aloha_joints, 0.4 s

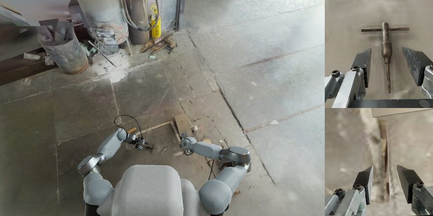R joints -14 49 -72 82 107 -23 36, 391 -198 35, 17 4 -98, 19 -98 0, 35. L joints 36 -59 25 -50 2 -19 58, 381 116 34, -11 -64 -76, -99 17 0, 42. Camera 51 -34 1462, 44 2 -90, 2 -100 -1
[0.622, -1.028, 0.440, -0.874, 0.040, -0.324, 1.014, 0.42, -0.250, 0.851, -1.248, 1.432, 1.860, -0.409, 0.637, 0.34]

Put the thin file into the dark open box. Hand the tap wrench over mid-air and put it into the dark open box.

[0.612, -1.080, 0.452, -0.773, 0.058, -0.370, 0.989, 0.41, -0.275, 0.893, -1.258, 1.354, 1.841, -0.395, 0.599, 0.35]
